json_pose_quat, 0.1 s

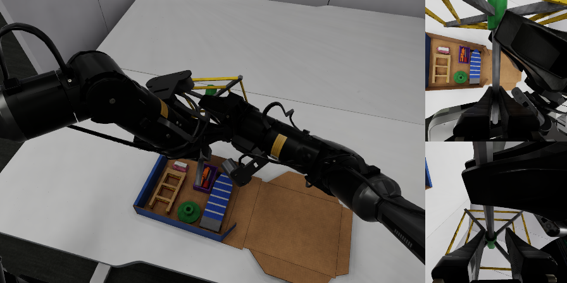R 351 33 298, 40 91 -11, -28 24 93, 33. L 274 27 269, 29 -41 -87, 1 -90 43, 10. Camera 5 -61 689, 57 15 -81, 25 -97 0
{"right": {"position": [0.351, 0.033, 0.298], "rotation": [0.252, 0.019, 0.744, 0.618], "gripper": 0.033}, "left": {"position": [0.274, 0.027, 0.269], "rotation": [0.216, 0.965, 0.035, 0.144], "gripper": 0.010}}

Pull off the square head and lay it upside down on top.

{"right": {"position": [0.355, 0.036, 0.292], "rotation": [0.250, 0.021, 0.746, 0.617], "gripper": 0.034}, "left": {"gripper": 0.000}}
